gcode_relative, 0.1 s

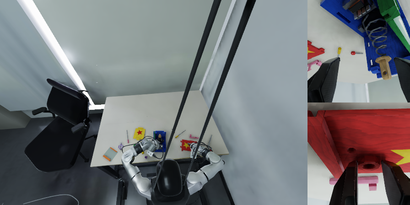R 311 -280 19, 48 -13 -87, 27 96 1, 22. L 304 24 137, 44 -32 -84, 69 72 9, 58. Camera -77 75 1094, 65 -4 -76, -9 -100 -2

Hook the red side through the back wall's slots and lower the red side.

T1 G91 G1 X-0.1 Y-0.3 Z4.4 A0.0 B0.0 C0.0 S7.7
T2 G91 G1 X0.0 Y0.0 Z0.0 A0.0 B0.0 C0.0 S58.2
